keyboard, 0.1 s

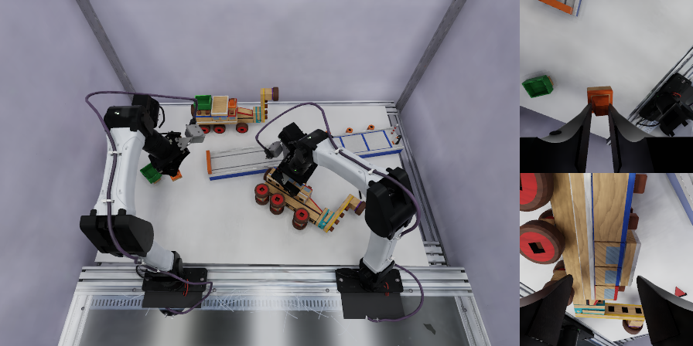R 111 853 462, -19 97 13, 57 0 82, 79. L -269 714 441, 31 94 16, 51 -2 -86, 19. Camera 960, -2 86 51, 100 2 0

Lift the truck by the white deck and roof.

R> f4 L> x19
